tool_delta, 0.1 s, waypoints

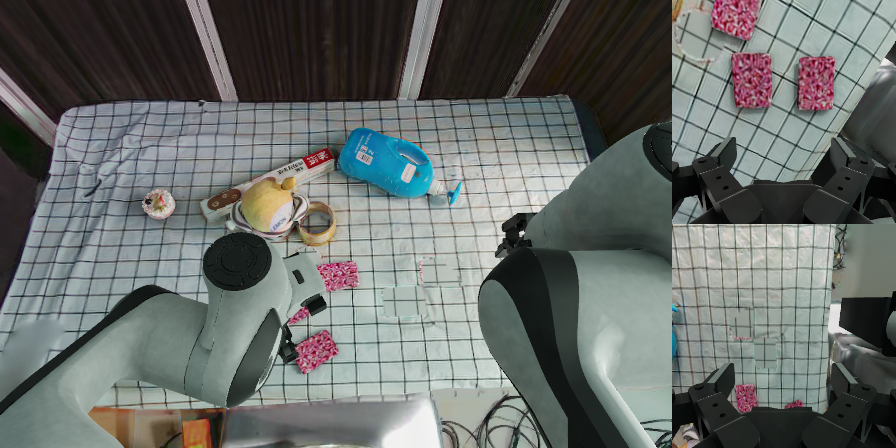R 242 549 158, 2 100 2, 3 2 -100, 85. L -101 724 138, -1 100 -1, 48 -1 -88, 84. Camera 872, 0 91 42, 100 0 0

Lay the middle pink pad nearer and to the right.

L438467461501501499501
